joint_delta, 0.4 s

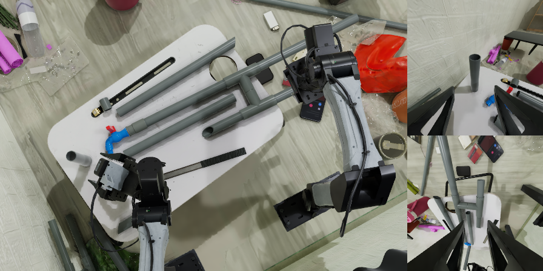R joints -18 90 81 -74 -12 73, 295 -291 169, 18 15 -97, -98 2 -18, 40. L joints -23 77 31 8 -57 -35, 335 236 137, 73 59 -34, 63 -77 2, 70. Camera 151 42 1285, 12 -7 -99, -46 -89 0

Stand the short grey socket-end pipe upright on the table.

R493479503498509498501 L500500500500500500501
